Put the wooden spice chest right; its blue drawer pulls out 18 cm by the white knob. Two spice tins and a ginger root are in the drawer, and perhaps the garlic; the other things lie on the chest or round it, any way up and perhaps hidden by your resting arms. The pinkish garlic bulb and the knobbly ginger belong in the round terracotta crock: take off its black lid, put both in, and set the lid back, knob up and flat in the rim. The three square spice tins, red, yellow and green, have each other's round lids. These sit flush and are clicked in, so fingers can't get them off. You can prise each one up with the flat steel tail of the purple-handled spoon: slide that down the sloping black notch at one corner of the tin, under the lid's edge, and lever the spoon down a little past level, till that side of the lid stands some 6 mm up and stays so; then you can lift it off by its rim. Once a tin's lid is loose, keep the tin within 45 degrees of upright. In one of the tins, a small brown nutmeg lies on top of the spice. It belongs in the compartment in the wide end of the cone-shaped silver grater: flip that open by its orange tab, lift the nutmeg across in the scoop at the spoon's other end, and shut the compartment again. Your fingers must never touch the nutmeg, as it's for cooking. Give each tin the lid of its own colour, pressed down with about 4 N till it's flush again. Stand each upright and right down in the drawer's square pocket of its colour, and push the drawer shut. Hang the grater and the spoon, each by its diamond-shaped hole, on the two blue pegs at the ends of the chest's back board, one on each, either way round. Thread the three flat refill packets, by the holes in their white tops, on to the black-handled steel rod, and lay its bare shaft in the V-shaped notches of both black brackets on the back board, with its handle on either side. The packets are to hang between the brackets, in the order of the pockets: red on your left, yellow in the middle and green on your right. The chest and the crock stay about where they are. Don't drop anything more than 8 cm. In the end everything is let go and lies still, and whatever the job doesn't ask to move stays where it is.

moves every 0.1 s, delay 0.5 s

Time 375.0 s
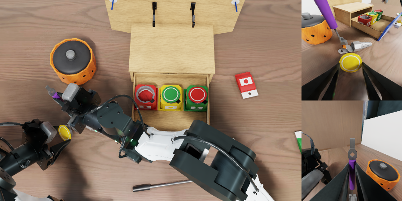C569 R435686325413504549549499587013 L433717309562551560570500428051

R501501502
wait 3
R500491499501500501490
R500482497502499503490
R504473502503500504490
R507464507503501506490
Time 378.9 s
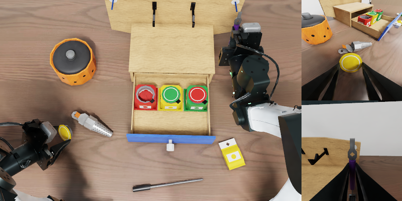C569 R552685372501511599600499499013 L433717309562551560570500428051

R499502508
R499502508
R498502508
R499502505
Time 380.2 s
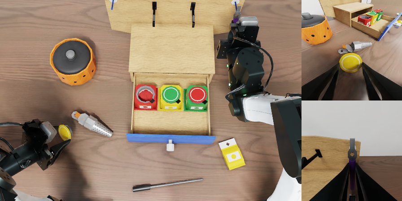C569 R552685378504510599600499496013 L433717309562551560570500428051

R502502506
R502501504
R502500502
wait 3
R501500503
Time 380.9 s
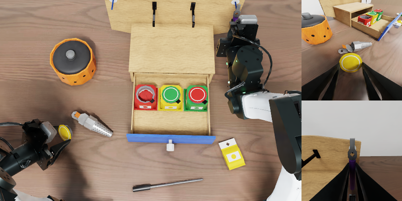C569 R552686380504510599600499496013 L433717309562551560570500428051

R500501506
R500501505
R500502505
R500501506
R500501505
R500501502
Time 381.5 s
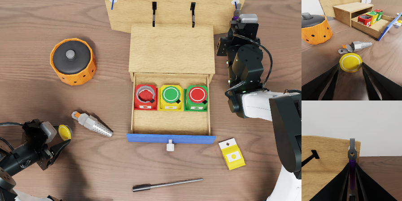C569 R552686381505510599600499495013 L433717309562551560570500428051

hold
hold
hold
R499501503
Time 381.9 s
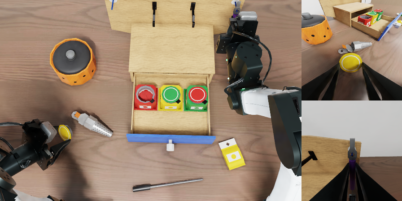C569 R552687383505510599600499495013 L433717309562551560570500428051

R499502506
R499502505
R499502506
R498502507
R498502506
R498501503
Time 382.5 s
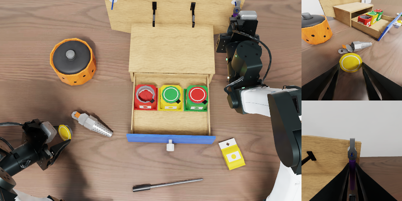C569 R552687383505510599600499495013 L433717309562551560570500428051

hold
hold
hold
R499500500499499501533
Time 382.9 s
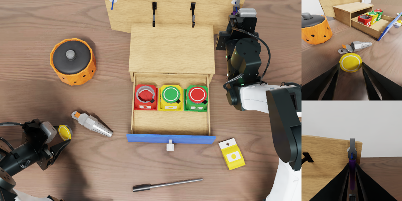C569 R552688386506510599600499494013 L433717309562551560570500428051

R499500500499499501533
R499499500500499501522
R499498500
R499498500
R499498500
R499498500
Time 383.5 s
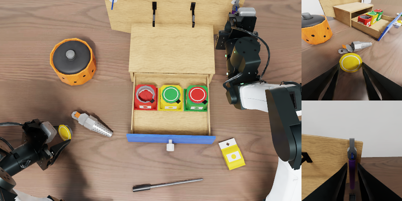C569 R553688386506511599600498494045 L433717309562551560570500428051

hold
hold
hold
hold
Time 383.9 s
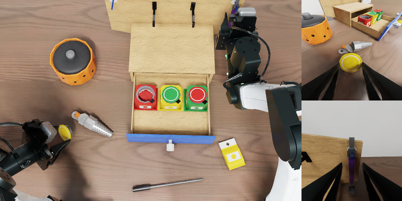C569 R553688386506511599600498495045 L433717309562551560570500428051

hold
hold
hold
hold
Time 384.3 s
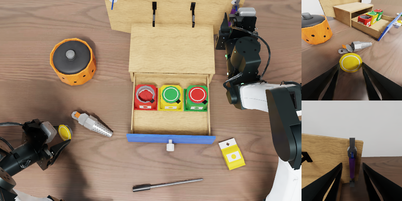C569 R552688386505511599600499495045 L433717309562551560570500428051

hold
hold
hold
hold
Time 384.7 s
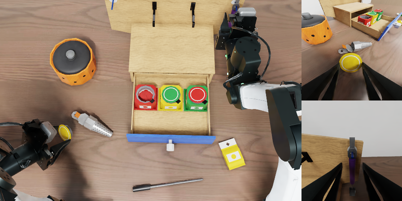C569 R552688386505511599600499495045 L433717309562551560570500428051

hold
hold
hold
hold
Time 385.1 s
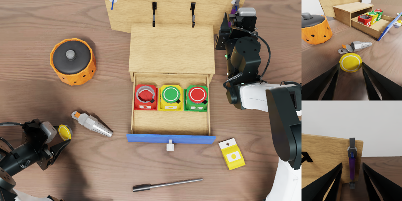C569 R552688386505511599600499495045 L433717309562551560570500428051

hold
hold
hold
hold
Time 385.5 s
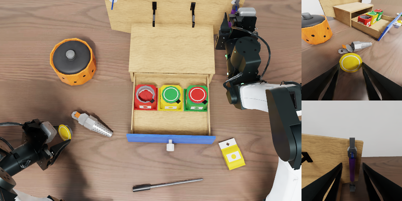C569 R552688386505511599600499495045 L433717309562551560570500428051

hold
hold
hold
hold
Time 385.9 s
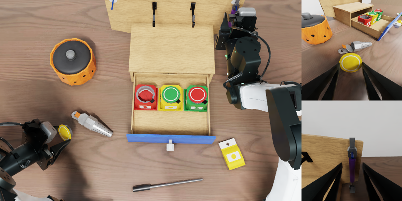C569 R552688386505511599600499495045 L433717309562551560570500428051

hold
hold
hold
hold
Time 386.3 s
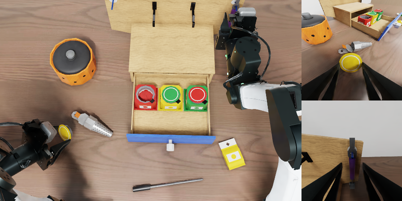C569 R552688386505511599600499495045 L433717309562551560570500428051

hold
hold
hold
hold
hold
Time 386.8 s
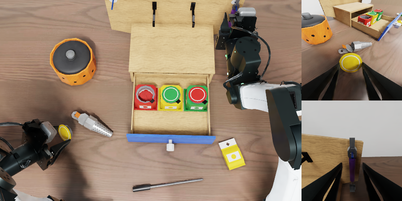C569 R552688386505511599600499495045 L433717309562551560570500428051

hold
hold
hold
hold
hold
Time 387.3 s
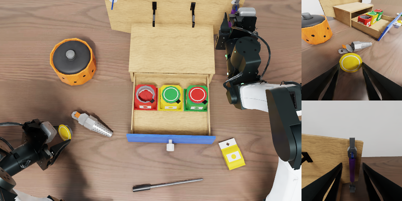C569 R552688386505511599600499495045 L433717309562551560570500428051

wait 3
R496497496
R492495492501499500500
R491494482
R492498473
R492507465496498499500
R494512462494498498500
R492511465490497496500
R488507469487494494500
R483511468479490490500
R479518466473486487500
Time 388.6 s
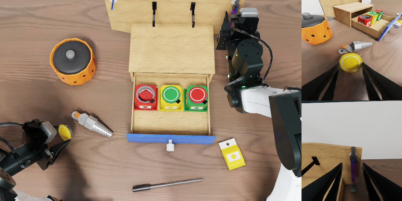C569 R551683381503507600600500497045 L433717309562551560570500428051

R475528464468483485510
R471529468467481485510
R470519471470480487505
R470510473472480488500
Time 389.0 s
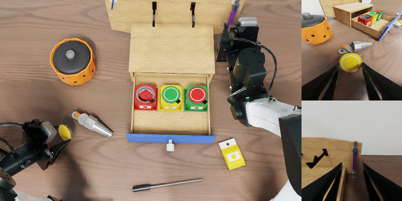C569 R549682371501521598600496500045 L433717309562551560570500428051

R470506472472480488512
R470506473472479489512
R471513473471480489506
R472523471468480488500
